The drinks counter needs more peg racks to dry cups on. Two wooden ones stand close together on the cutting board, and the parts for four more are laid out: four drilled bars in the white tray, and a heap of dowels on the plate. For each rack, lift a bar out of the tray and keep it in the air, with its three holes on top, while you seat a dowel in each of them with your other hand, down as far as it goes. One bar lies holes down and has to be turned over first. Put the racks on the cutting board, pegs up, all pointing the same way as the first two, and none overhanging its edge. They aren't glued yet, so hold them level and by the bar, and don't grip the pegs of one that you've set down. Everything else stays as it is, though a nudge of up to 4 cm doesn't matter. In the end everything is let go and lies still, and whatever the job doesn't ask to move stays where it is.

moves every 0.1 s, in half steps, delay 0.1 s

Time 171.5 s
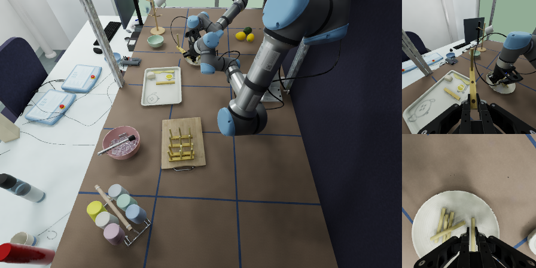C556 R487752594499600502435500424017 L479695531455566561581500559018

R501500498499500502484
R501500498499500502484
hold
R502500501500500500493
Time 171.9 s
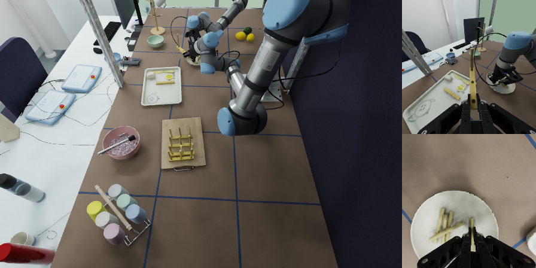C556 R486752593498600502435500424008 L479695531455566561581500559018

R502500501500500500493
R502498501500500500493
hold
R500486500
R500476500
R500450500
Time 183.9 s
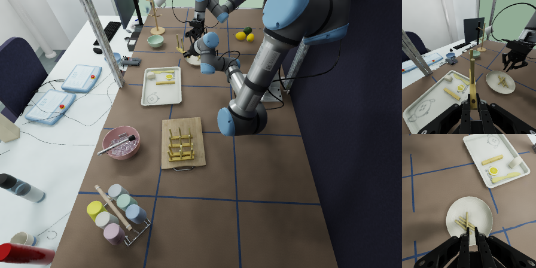C556 R495726608493598483404498529017 L479695532455566561581500559018

R518532551533496487500
R511520532519498491500
R507512519512498495500
R504506509505498497500
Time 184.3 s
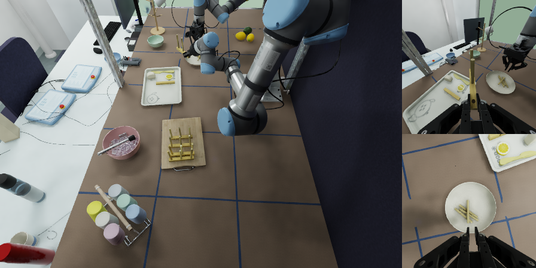C556 R497730614499600498404500527017 L479695532455566561581500559018

R501504504
hold
hold
hold
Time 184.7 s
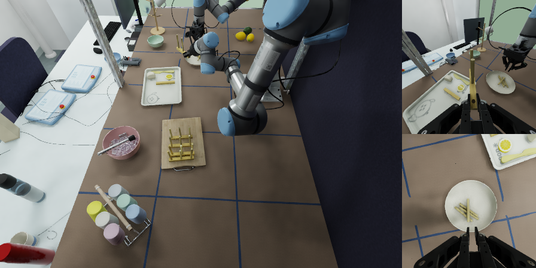C556 R497730615500600499403500526017 L479695532455566561581500559018

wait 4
R500508485502500501500
R498516472 L500500500502500501490
R495534446504500499500 L500500500503500503490
R493550425507500498500 L500500500505500504490
R491560410507500498500 L500502500505500504490
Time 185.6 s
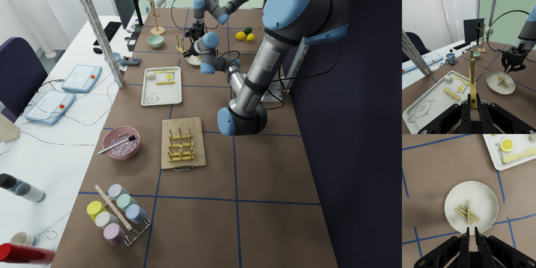C556 R497733612500600500403500526017 L478694532455565561581500559018

R491566402509500498500 L502504501505502504490
R492562414507500498500 L500502500
R494556427507500498500
R498548451
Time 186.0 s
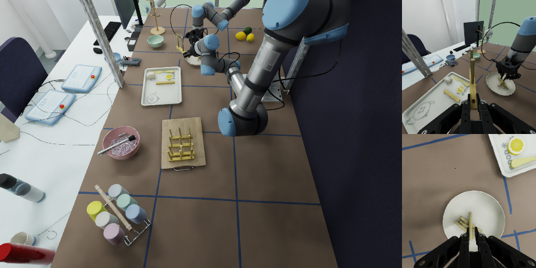C556 R496740602501600504403500526017 L478694532454563563581500559018

R498542470
R500538485
R500534494
R499532498
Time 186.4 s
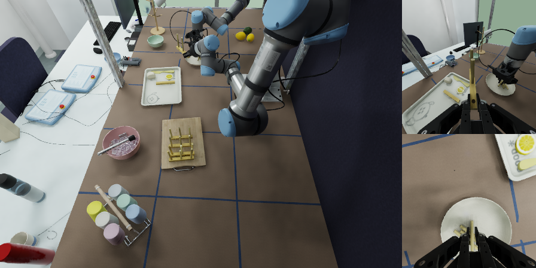C556 R496745597502600505403500526017 L478695532454562563581500559018

R501530498
R500524500
R500522500
R500514500
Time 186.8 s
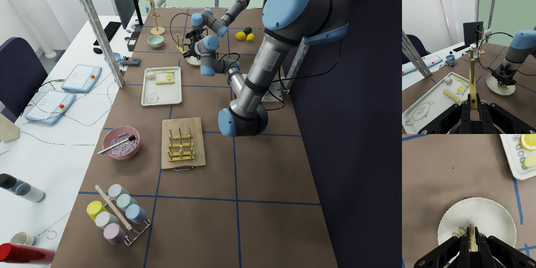C556 R496749597502600505403500526017 L478695532454563563581500558018

R501510498
R501504498
hold
hold
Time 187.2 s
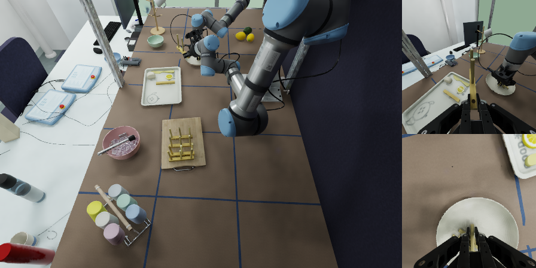C556 R496750597502600505403500526017 L478695532454563563581500559018

hold
R498508499
R498514499
R498514499
R498510499
R500506500
hold
